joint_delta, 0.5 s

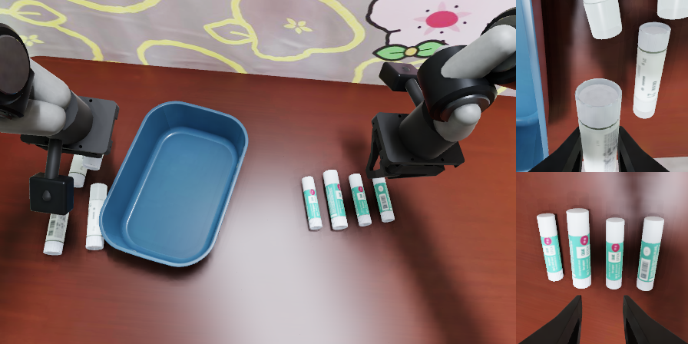R joints -74 33 -92 -60 125 54 11, 442 -212 105, -1 20 -98, 0 -98 -20, 28. L joints -75 20 -95 -49 -71 -42 -8, 528 175 87, 24 -4 -97, 23 97 2, 23. Camera 232 3 601, 41 -9 -91, -10 -99 5

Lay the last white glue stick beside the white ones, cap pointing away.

R488500479494513487489500 L558469545588491489540493
